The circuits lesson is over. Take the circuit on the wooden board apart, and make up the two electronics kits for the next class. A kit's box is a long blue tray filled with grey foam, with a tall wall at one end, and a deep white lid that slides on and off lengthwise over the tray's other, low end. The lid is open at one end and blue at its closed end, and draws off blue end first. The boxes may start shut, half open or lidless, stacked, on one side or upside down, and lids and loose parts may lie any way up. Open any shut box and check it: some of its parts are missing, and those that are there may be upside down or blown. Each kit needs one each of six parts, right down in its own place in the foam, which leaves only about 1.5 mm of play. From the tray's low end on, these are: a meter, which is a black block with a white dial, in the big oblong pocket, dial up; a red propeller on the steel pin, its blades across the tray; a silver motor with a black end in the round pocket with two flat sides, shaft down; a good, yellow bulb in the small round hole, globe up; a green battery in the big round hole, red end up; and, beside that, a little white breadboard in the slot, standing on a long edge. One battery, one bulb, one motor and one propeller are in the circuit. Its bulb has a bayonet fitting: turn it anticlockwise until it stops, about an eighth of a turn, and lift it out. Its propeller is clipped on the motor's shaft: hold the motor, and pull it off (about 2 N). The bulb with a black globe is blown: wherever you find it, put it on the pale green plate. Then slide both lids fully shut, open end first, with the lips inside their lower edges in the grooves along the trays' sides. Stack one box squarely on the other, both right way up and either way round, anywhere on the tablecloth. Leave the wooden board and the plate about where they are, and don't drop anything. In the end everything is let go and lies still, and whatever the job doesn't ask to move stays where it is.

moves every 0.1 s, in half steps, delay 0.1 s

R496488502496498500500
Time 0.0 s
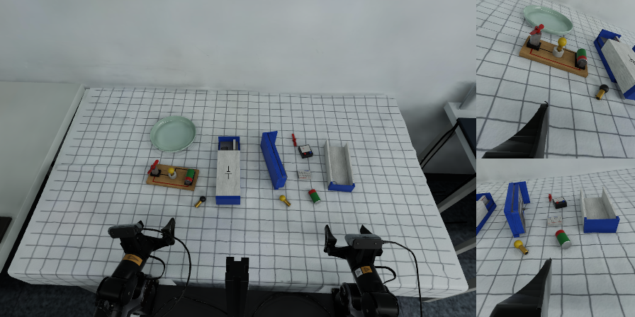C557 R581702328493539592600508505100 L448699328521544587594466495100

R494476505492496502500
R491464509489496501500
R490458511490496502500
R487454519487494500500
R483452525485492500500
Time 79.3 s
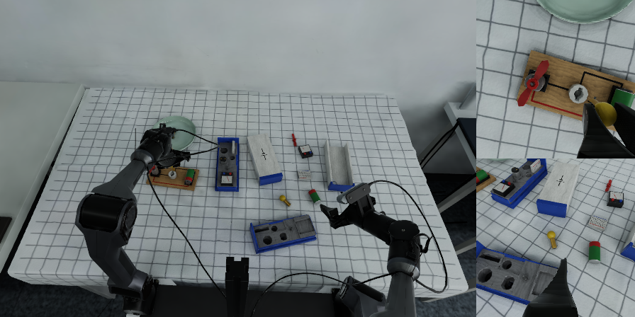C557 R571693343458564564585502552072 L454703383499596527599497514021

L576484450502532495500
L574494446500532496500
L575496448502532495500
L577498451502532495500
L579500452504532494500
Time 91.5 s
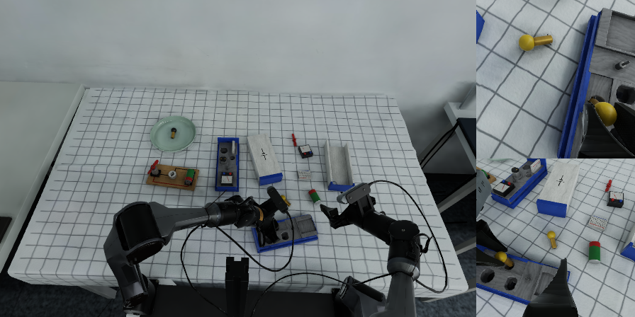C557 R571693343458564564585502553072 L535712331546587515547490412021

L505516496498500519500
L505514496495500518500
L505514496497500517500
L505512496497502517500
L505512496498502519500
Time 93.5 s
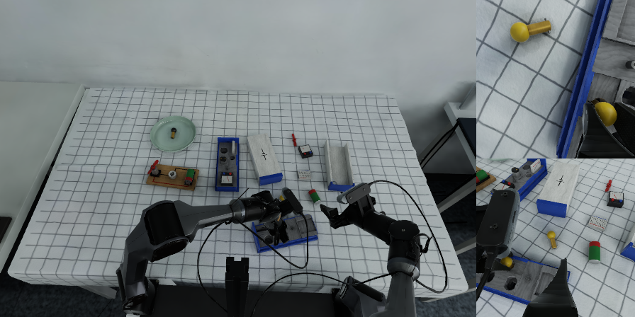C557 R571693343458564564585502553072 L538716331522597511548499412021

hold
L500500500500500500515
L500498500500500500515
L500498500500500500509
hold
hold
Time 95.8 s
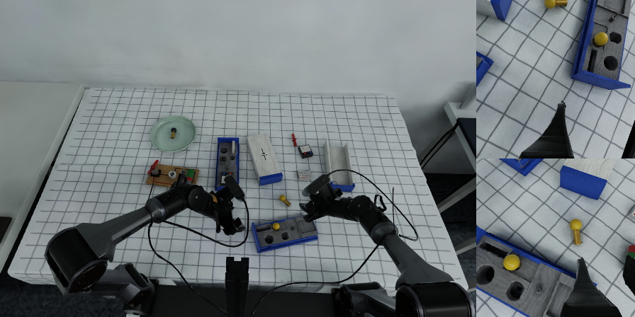C557 R555711350460581542576504565039 L504696330551586505546478414069

R474546525491494489500 L431486512508486488500
R469554528491494489500 L418484514508482488500
R480542523493496490500 L437488507507488490500
R484534518495496494500 L438490509507486492500
R486532517497498495500 L431490512512482492500
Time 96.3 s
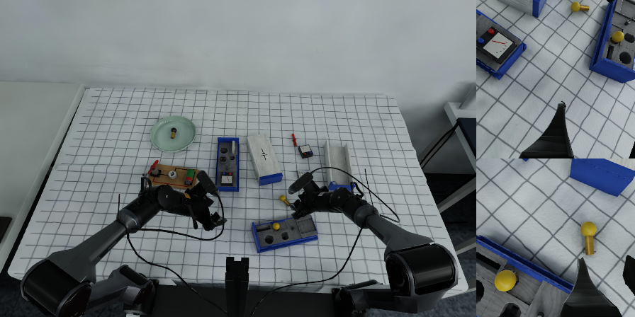C557 R550720354464587534573504568039 L489693333556581517554479418069

R486534517497496495500 L419488515514478491500
R490526516 L441490510510486493500
R494514511 L443490511513486494500
R499506507 L436488514515482495500
R500504504 L427488518517478494500
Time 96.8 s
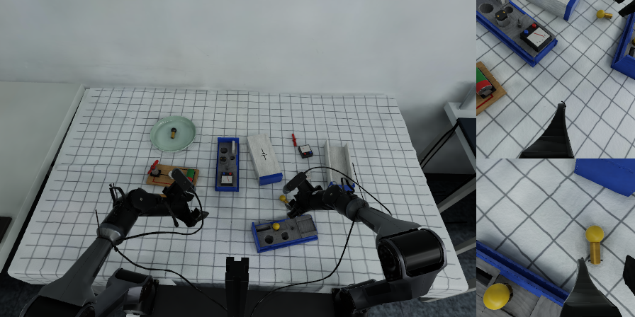C557 R548724355464588532572504569039 L475690337555577532565485425069

R500506504 L429488517520478495500
R500506504 L437488516520480495500
R502504504 L449490513518484496500
L459492510515486495500
L468494508514488496500
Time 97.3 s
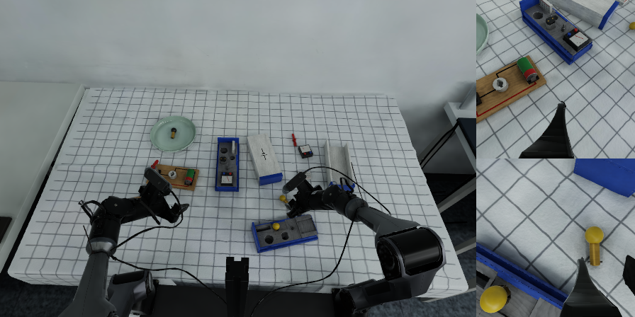C557 R548725356465588532572503569039 L462688341550572548575492434069

L476494505514490496500
L479494503512492497500
L484496503510492498500
L487496501509492496500
L487496501509492496500
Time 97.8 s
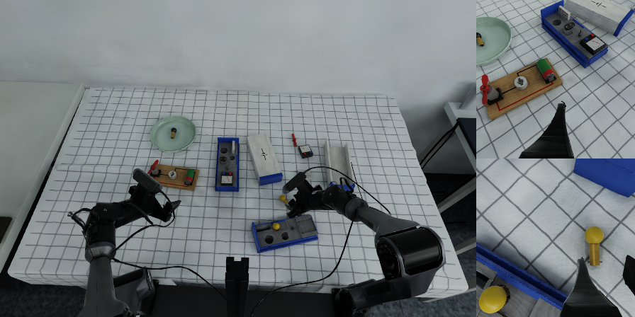C557 R548725356465588532572503569039 L456687342546567558580497440069

L487496501509494496500
L490496502507494497500
L496498500505496497500
hold
hold
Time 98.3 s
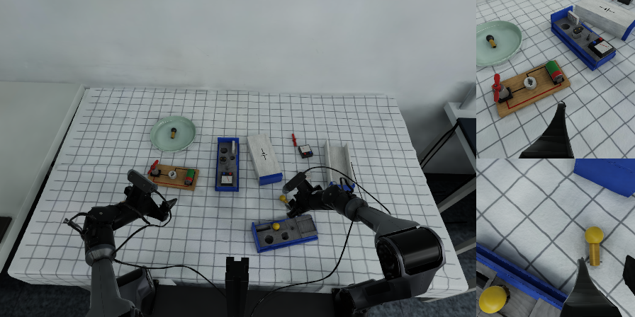C557 R548725356465588532572503569039 L454687343545565562582499442069

hold
hold
hold
hold
hold
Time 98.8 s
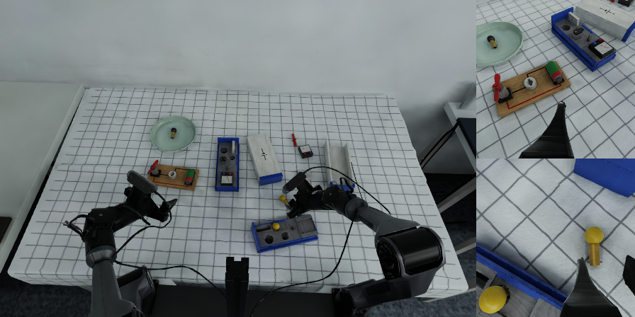C557 R548725356465588532572503569039 L454687343545564562582499443069

hold
hold
R495510504497502499500
R493520510
R493520510
R493518508
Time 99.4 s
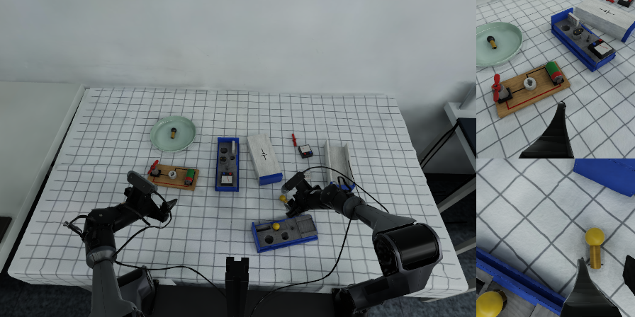C557 R547728357466588532573504568039 L454687343545564563582499443069

R493516508
R492514506
R494512505
R494510505
R494512505
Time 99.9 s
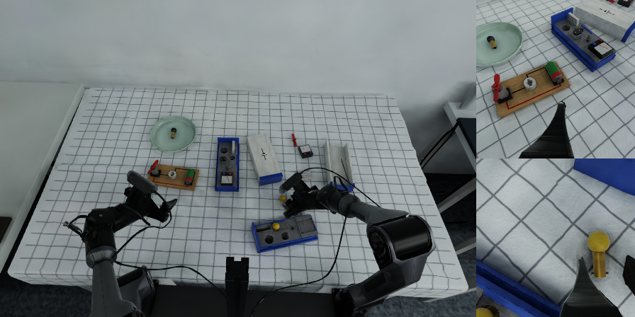C557 R546730358466588532573504568039 L454687343545564563582499443069

R492512506
R495508503
R496504502
R497502499500498500494
R497502499500498500494
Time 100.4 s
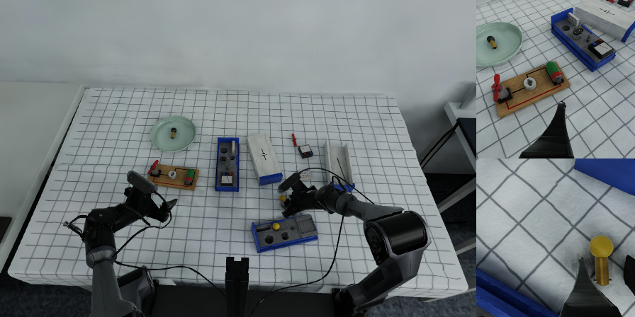C557 R546732359466588532573504568038 L454687343545564563582499443069

R497500499500500500488
R497500499500500500488
R499500498500500500488
R500500500500500500488
R500500500500500500489
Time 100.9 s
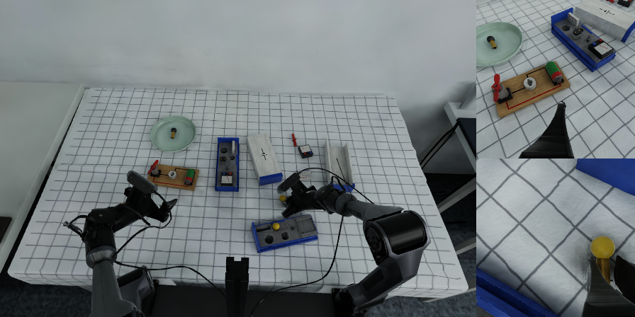C557 R545732359466588532572503569016 L454687343545564563582499443069

R500500500500500500491
R500500500500500500493
R500500500500500500495
R500500500500500500495
R500500500500500500504
hold
